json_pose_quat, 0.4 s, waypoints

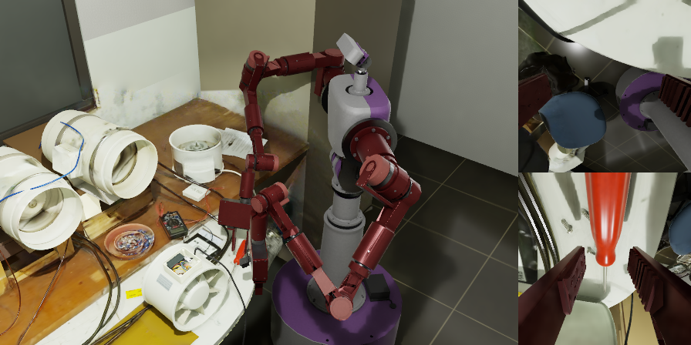R 422 227 14, 16 41 -90, -93 37 0, 36. L 381 392 31, 2 -1 -100, -2 -100 1, 92. Camera 503 1560 1235, -9 -82 -56, -99 11 0
{"right": {"position": [0.422, 0.227, 0.014], "rotation": [0.186, -0.547, 0.806, 0.127], "gripper": 0.036}, "left": {"position": [0.381, 0.392, 0.031], "rotation": [0.004, 1.000, -0.012, 0.008], "gripper": 0.092}}

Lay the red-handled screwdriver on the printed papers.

{"right": {"position": [0.425, 0.242, -0.010], "rotation": [0.185, -0.548, 0.805, 0.128], "gripper": 0.035}, "left": {"position": [0.380, 0.392, 0.031], "rotation": [0.003, 1.000, -0.011, 0.007]}}
